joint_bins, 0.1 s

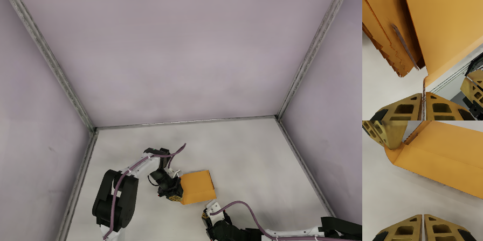R joints 70 82 23 20 30 23, 191 -27 68, 70 45 -55, 54 -84 -2, 0. L joints -23 120 84 -70 41 -7, 262 74 68, -45 -53 -72, -2 -80 60, 0. Camera -41 63 884, 68 -2 -73, -7 -100 -3

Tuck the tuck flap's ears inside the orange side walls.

128 129 128 129 129 128 0 129 130 130 124 130 131 0
